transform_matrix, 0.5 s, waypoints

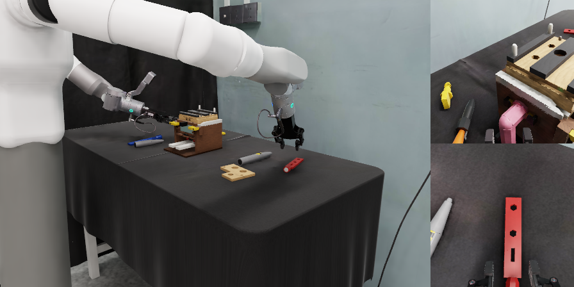R 616 -317 79, 51 23 -83, 41 -91 0, 38. L 527 168 86, 71 -62 -33, -66 -75 -1, 32. Camera -209 -975 360, 61 75 -26, 77 -63 -1
right matrix: 0.753 0.415 0.511 0.616 0.343 -0.910 0.234 -0.317 0.562 -0.001 -0.827 0.079; gripper: 0.038
left matrix: 0.242 -0.658 0.714 0.527 -0.223 -0.753 -0.619 0.168 0.944 -0.010 -0.329 0.086; gripper: 0.032

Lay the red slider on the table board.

right matrix: 0.777 0.369 0.510 0.625 0.314 -0.929 0.194 -0.320 0.545 0.009 -0.838 0.062
left matrix: 0.242 -0.657 0.714 0.527 -0.221 -0.754 -0.619 0.168 0.945 -0.008 -0.327 0.086; gripper: 0.033
